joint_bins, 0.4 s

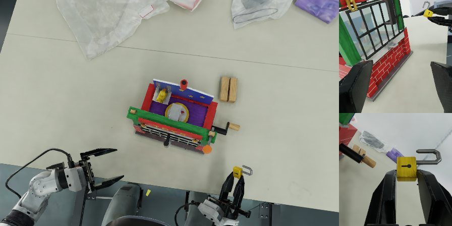R joints 31 -31 29 -25 -32 -5 -54, 190 -173 98, 97 -13 22, -24 -73 64, 20. L joints 27 61 -3 -17 -39 -42 -45, 171 120 118, 43 -90 -3, -88 -42 -23, 60. Camera 141 -16 837, 24 4 -97, 17 -98 0

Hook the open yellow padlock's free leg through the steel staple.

119 117 136 125 90 142 149 0 128 128 128 128 128 128 128 184
